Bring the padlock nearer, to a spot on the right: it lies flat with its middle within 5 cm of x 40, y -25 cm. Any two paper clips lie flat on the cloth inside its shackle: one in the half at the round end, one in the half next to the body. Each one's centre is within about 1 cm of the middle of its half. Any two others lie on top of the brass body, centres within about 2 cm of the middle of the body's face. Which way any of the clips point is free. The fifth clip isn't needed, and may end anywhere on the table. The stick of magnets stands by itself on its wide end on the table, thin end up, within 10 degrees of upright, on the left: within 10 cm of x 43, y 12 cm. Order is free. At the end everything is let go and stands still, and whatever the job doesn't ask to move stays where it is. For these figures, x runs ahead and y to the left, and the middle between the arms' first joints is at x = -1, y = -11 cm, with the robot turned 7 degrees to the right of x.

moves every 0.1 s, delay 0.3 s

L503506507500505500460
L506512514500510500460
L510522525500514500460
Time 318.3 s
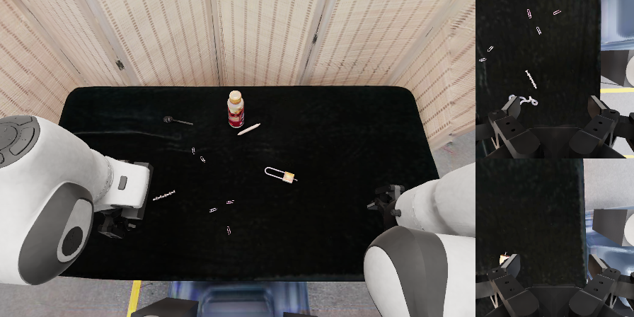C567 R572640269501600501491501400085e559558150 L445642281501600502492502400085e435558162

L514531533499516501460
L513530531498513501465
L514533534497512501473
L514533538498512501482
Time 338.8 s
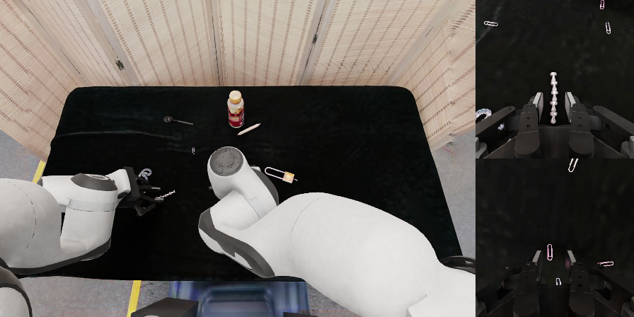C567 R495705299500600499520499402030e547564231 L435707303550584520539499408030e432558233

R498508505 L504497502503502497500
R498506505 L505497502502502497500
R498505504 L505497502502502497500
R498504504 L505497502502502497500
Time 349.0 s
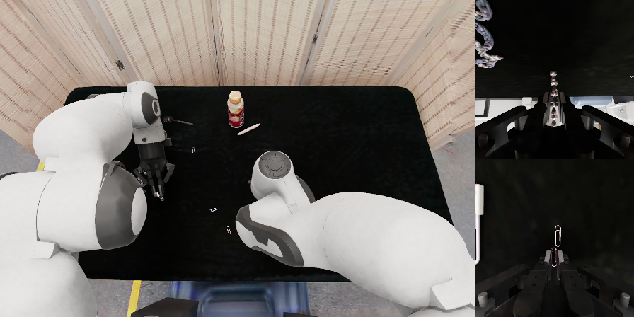C567 R520713301500600500480500402007e552564232 L437701303510555417599497510011e442588268

R500498500 L504493498497498499490
L504493498497498499490
L504493498497498499490
L503494499498498500490
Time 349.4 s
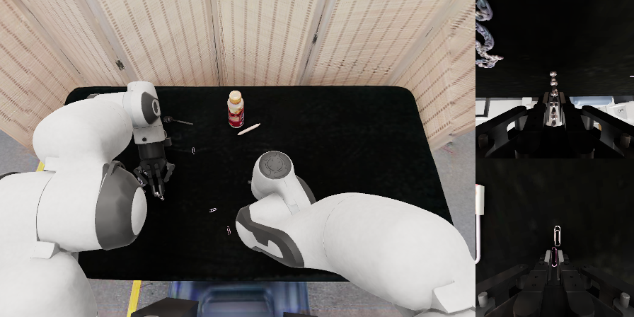C567 R520712300500600500481500402007e552564231 L437701303510555417599497510011e442588268

L503496500
L502498500
hold
hold
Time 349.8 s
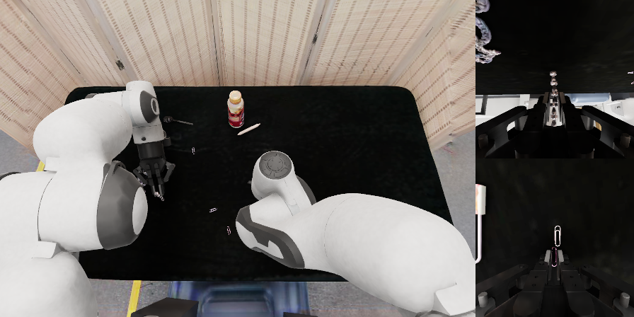C567 R520712301500600500481500402007e553563231 L437699303512553416599497512011e442588268

hold
hold
R499501500 L501502500
R497501501 L501503500
R497501501 L501505500
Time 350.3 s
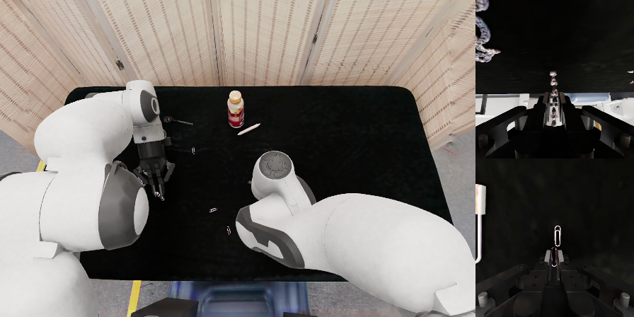C567 R520712301500600500481500402007e553563231 L437699303512553416599497512011e442589268

R497501501 L500506501
R498501501 L500507501
R498501502 L500507501
R499501502 L500507501
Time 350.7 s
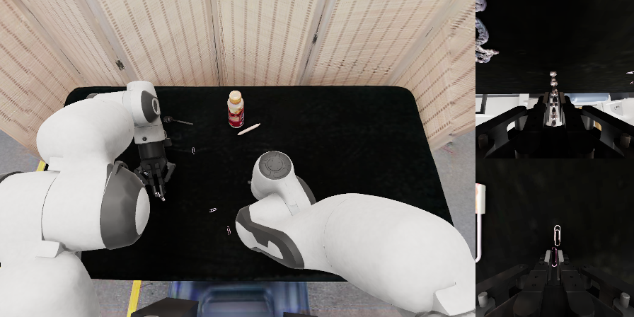C567 R520712300500600500481500402007e552563231 L438700303512552416599497512011e442589268

R499501502 L500508502
R499501502 L500508502
R499501502 L500509502
R499501502 L500507502
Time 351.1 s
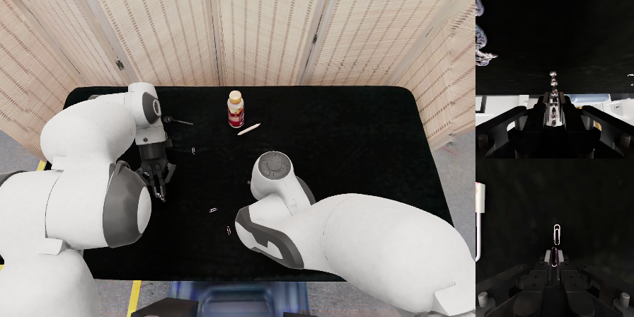C567 R520712300500600500481500402007e552563231 L438701303512552415599497512011e443590269

R499501502 L500506503
R499501502 L500505503
R499501502 L500504503
R499501501 L500504503
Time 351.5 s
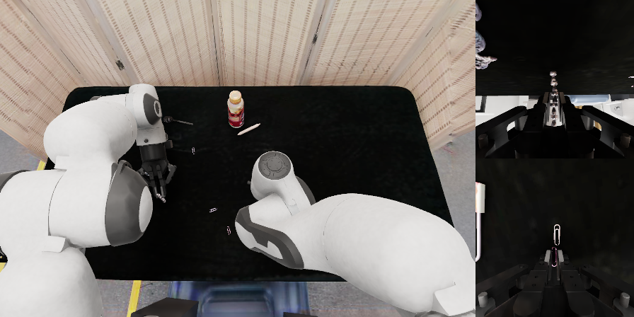C567 R520712300500600500481500402007e552563231 L438702302512551415599497512011e443591270

L500504503
L500504502
L500504502
L500504502
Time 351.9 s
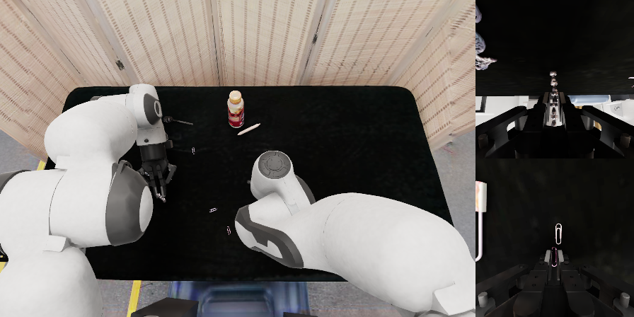C567 R520712301499600500481500402007e552564231 L438702303512551415599497512011e443591270

L500504502
L500504502
L500504502
L500503502
L500502501
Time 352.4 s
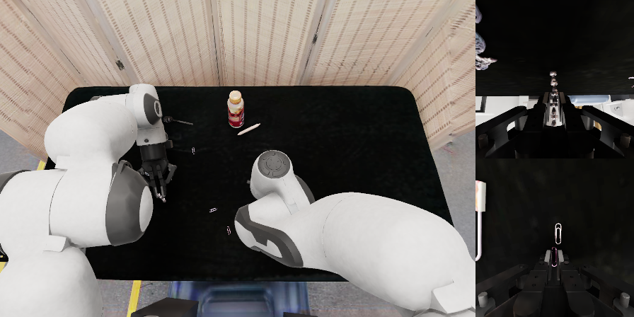C567 R520712301500600500481500402007e552564232 L438702303512551415599497512011e443591270

hold
hold
R500500500500501500523
R500500500500501500523
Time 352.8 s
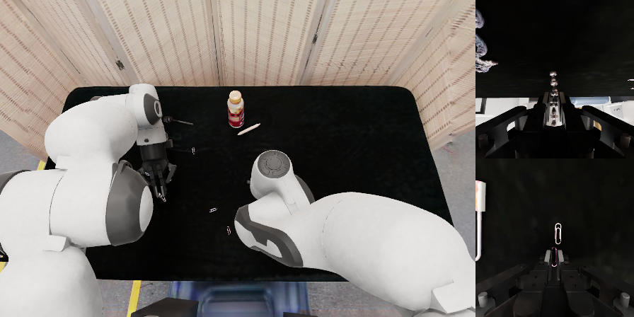C567 R520712301500600500481500402007e552564232 L438703303512552416599497512011e443591270

R500500500500501500522
R500500500500501499513
hold
hold
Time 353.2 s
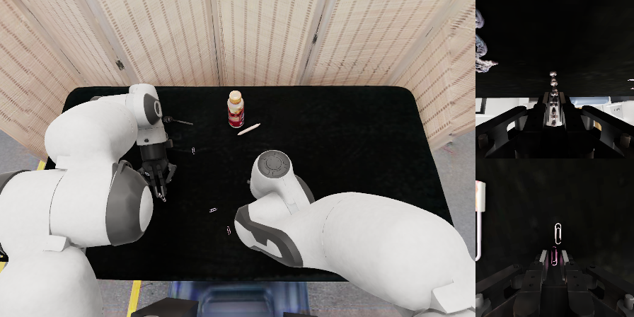C567 R520712301500600500481500402021e552564232 L438703303512552416599497512011e443591270

hold
hold
hold
R502501501
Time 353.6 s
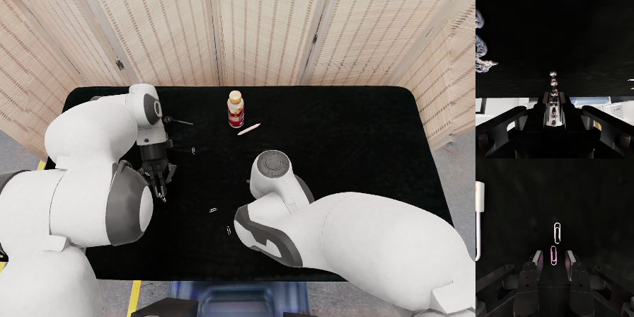C567 R519712301500600500480499402030e552564232 L438703303512552416599497512011e443591270

R502501501
R502501501
R503491501 L500502500
R503482502501501500500 L500503500
R512472509501502500524 L500503500
R520463514501504500524 L500503500
R520467512500504500521 L500503500
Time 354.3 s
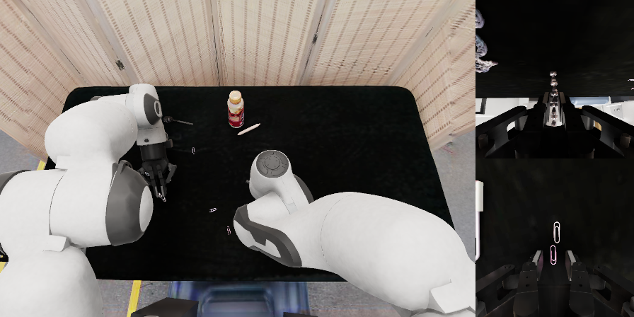C567 R519712301500600499480499402030e552564231 L438703303512552416599497512011e443591270

R527473517500503501512 L500503500
R532480520500502501500 L500503500
R536486524500502501500 L500503500
R540493527500502501500 L500503500
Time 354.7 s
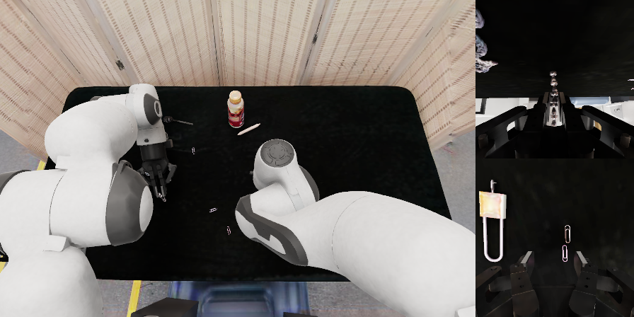C567 R523704305501600500476500403052e554562228 L438703303512552416599497512011e443591270

R537499527500502502500 L500503500
R532504524 L500503500
R521506517 L500503500
R515510514499500502500 L500503500
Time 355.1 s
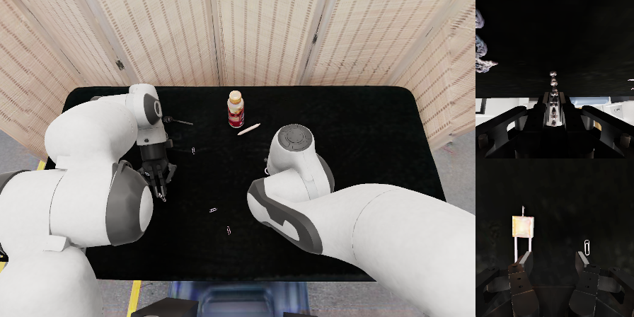C567 R533700313502600501471501404054e556561228 L438703303512552416599497512011e443591270

R511511512 L500503500
R510511511499500502500 L500503499
R510510510 L500503500
R509508509499500502500 L500503499
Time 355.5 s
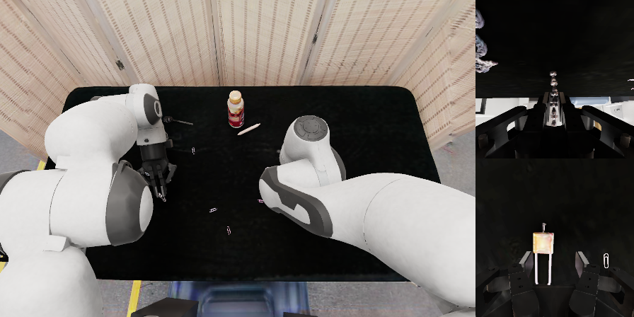C567 R540702318502600501469501405054e558563231 L438703303512552416599497512011e443591270

R507508507500500502500 L500503499
R505508505500501502500 L500503499
R504509504 L500503499
R503507504 L500503499
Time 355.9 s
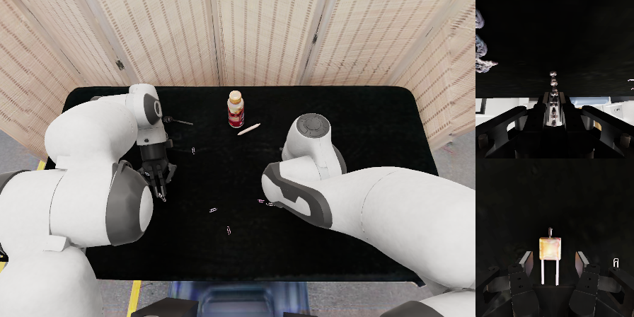C567 R543705321502600500467501406054e559565235 L438703303512552416599497512011e443591270

R502507504 L500503499
R501506504 L500503499
R501504503 L500503499
R501503503 L500503499
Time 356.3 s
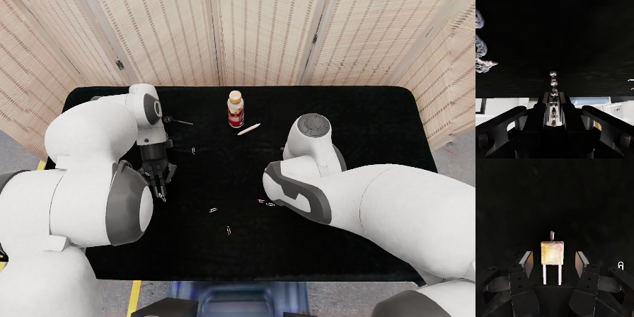C567 R543707321502600499466500406054e559566236 L438703303512552416599497512011e443591270

R501501504 L500503499
R501501504 L500503499
R501501504502500502500 L500503499
R501501504 L500503499
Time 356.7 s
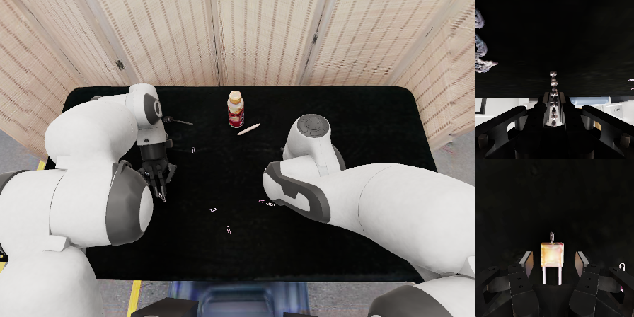C567 R543708321502600499466499406054e559567237 L438703303512552416599497512011e443591270

R501501503 L500503499
R501501503 L500503499
R501501503 L500503499
R501501503 L500503499
R501501503 L500503499
R501501503 L500503499
R501501502 L500503499
L500503499
L500503499
L500503499
L500503499
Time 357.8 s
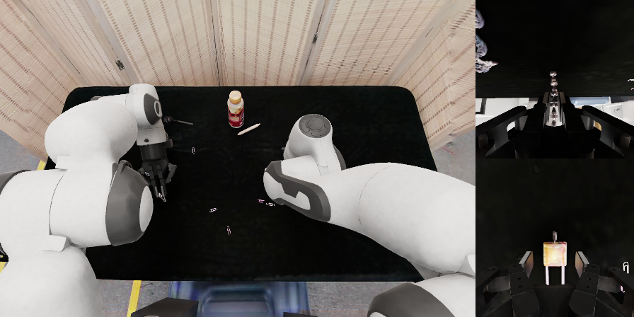C567 R544708322501600500465500406054e559567237 L438703303512552416599497512011e443591270

L500503499
L500503499
R499504498500501501500 L500503499
R499508497 L500503499
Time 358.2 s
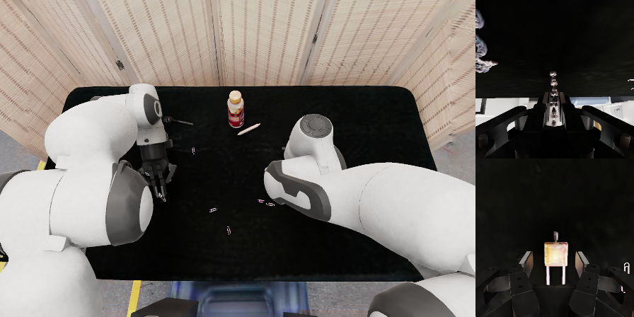C567 R544708322501600500466500406054e559567237 L438703303512552416599497512011e443591270

R499511497 L500503499
R499513497500502500500 L500503499
R499511497 L500503499
R499509498 L500503499
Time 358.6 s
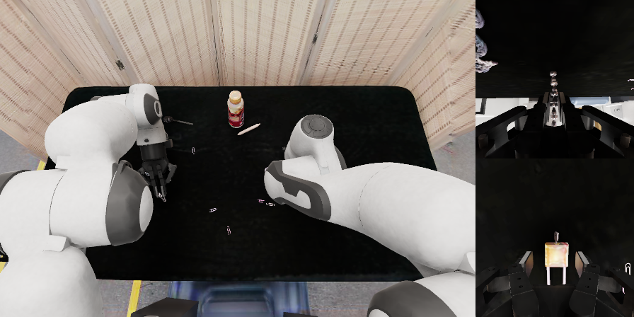C567 R544709322500600500465500406054e559568238 L438703303512552416599497512011e443591270

R499505499 L500503499
R500502499 L500503499
L500503499
L500503499
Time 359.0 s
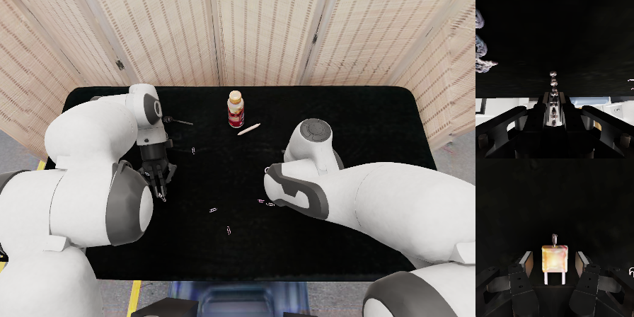C567 R544712322499600500465500406054e559569240 L438703303512552416599497512011e443591270

R500499500500501499460 L500503499500500499531
R500499499500501499460 L500503499500500499531
R500499499500501499460 L500502499500500499530
R500499499500501499460 L500499497498500499522
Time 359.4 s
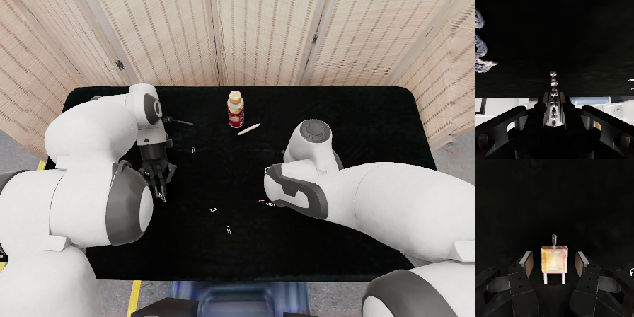C567 R544713321499600500465500406052e559569240 L438703303512552416599497512011e443591270

R501500500500502499468 L500497496498500499514
R501500500500502499469 L501496496498500499506
R501500500500502499469 L501496496
R501500500500502499469 L501496496
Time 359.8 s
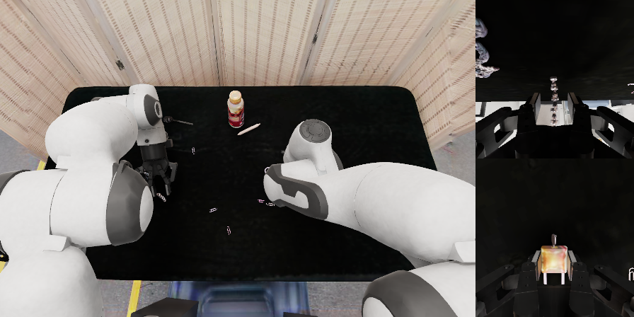C567 R543713321499600500465500406031e559569240 L437705304512554417599497512039e443591270

L501496495
L501496495
L501496495497500499500
L501495495497500499500
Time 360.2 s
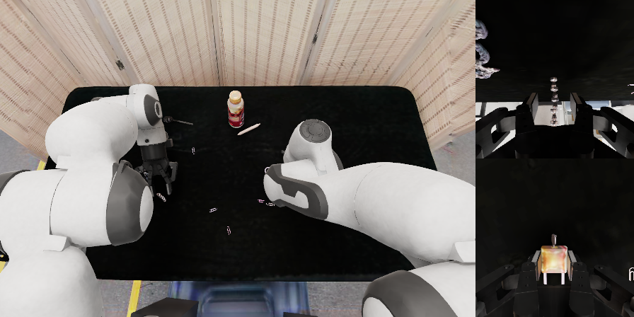C567 R543713321499600500465500406031e559569240 L437705304512554417599497512042e443591270

L501495495497500499500
R500490499 L500491502497500499500
R500481498 L499487509497500499500
R496471487 L497480520497500499500
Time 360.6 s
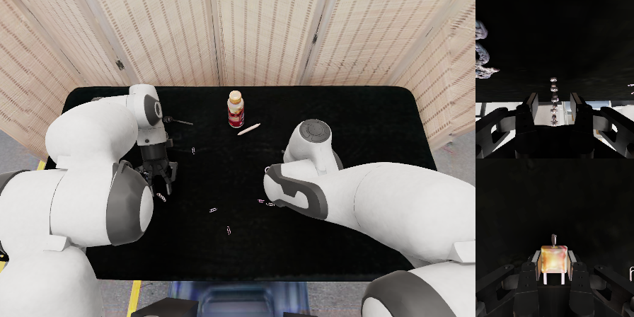C567 R543713321500600500463500407031e559569240 L438705304512554417599497512042e443591270

R493462476500498500490 L496473529497500499500
R492463472 L495475526496500499500
R488469460 L495469521495500499500
R486477451 L495465514494499499500
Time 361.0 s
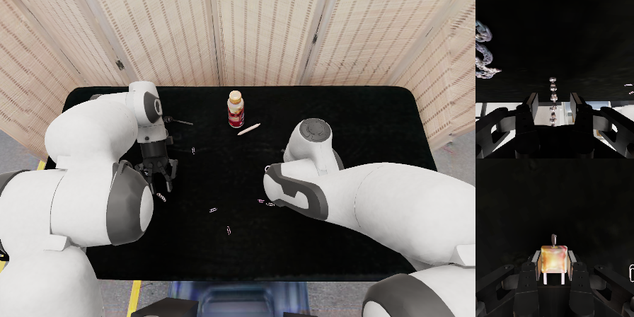C567 R543711322500600501463501407031e559568238 L438703307511556418599497512042e443592270

R484483444 L495460511494499500500
R487487455 L495467507494499500500
R488493460 L495468507495500500500
R490497467 L495470505495500501500
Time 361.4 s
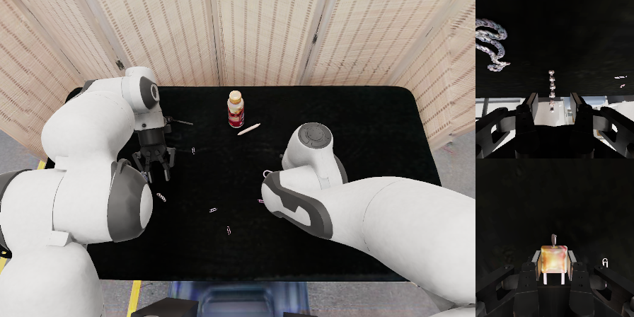C567 R540704312501600500465501406031e558562230 L437695315512556418599496511042e442593271

R490501469 L495470505495500501500
R491501473 L495472503495499501500
R491502479 L494475502495499501500
R493502484 L494478501494499501500
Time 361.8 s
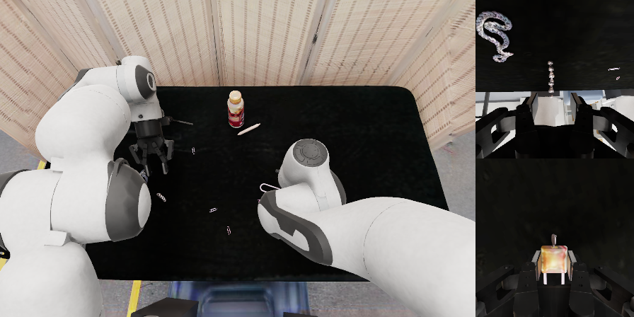C567 R538704303501600499465500406031e557559225 L437690317512556418599495511042e441593271

R494502488501499501490 L494480500494499501500
R495503491 L495481499494500501500
R495502493 L495484499495500501500
R496503495 L495486498495500501500
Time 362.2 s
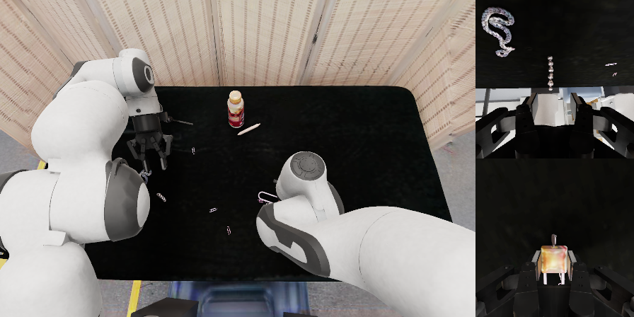C567 R537707297501600499465500406031e557559224 L437686319512556418599495512042e441593271

R496504497 L495488497495500501500
R497505498 L495489496494500501500
R497506499 L495489496494500501500
R497504499 L495489496494500501500
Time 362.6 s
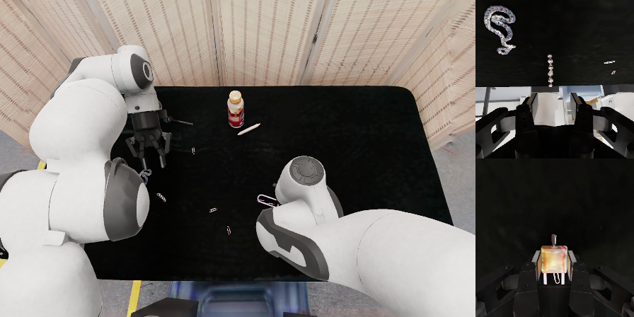C567 R536708296500600499465500406031e557559224 L437684320512556418599495511042e440593271

R498502499 L495489496495499501500
L495489496495499501500
L495490496495500501500
L496491496495500501500
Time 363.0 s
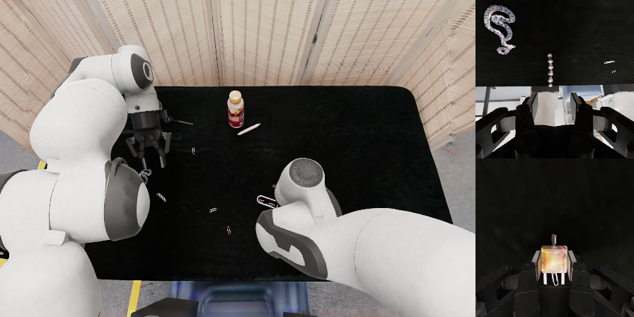C567 R536710295500600499465499406031e557560225 L437684320512556418599495511042e440594271

L497492496495500501500
L497492496496500501500
L497492496496500501500
L497492496496500501500
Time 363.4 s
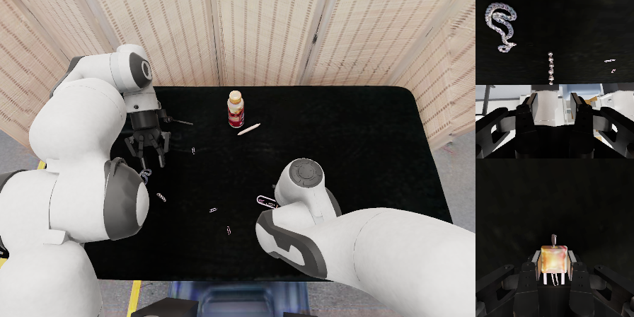C567 R536710295500600500465500406031e556560226 L436683320513555418599495512042e440594271

L497492496496500501500
L497492496496500501500
L497492496496500501500
L497492496496500501500
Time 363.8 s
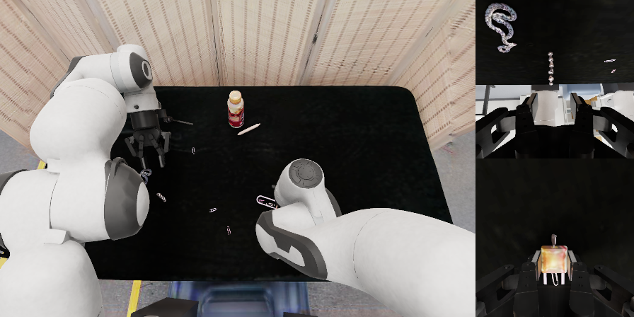C567 R536710295500600500466500406031e556560226 L436683320513555418599495512042e440594271

L497493496496500501500
L497496498
L497498499
L497500499
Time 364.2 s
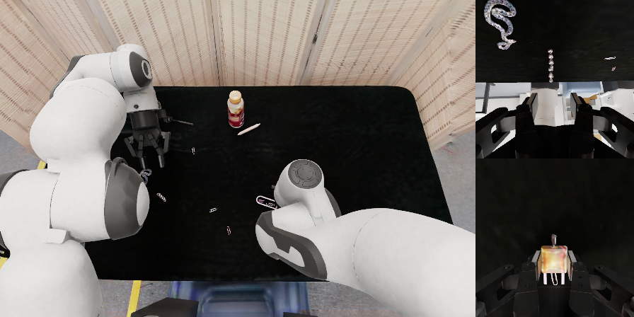C567 R535710295500600500466500406031e556560226 L436682319513554417599495512042e440594271

L498500499
R501501500 L498499499
R501503500500499500490 L498499499
R501505500 L498499499
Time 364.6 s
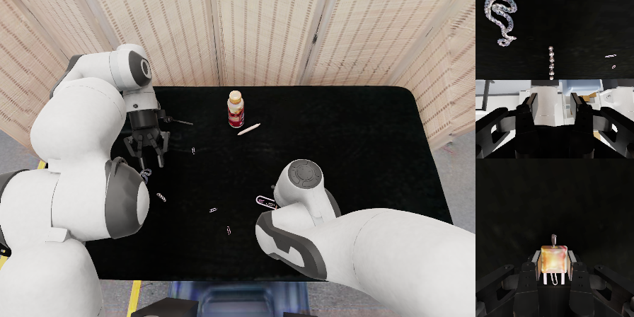C567 R535710295500600500466500406031e556560226 L436682319513552416599496513042e440595272

R501507500 L498499499
R501508500 L498499499
R501509501 L498499499
R501509502
R501509502
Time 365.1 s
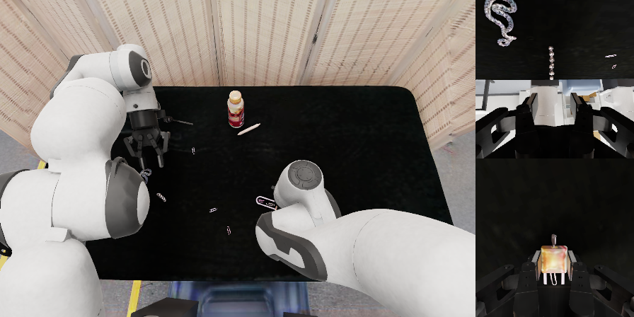C567 R535710295500600500467500406031e556560226 L436682319513552416599496513042e440595272

R501508502
R502508503
R502507503
R502507503
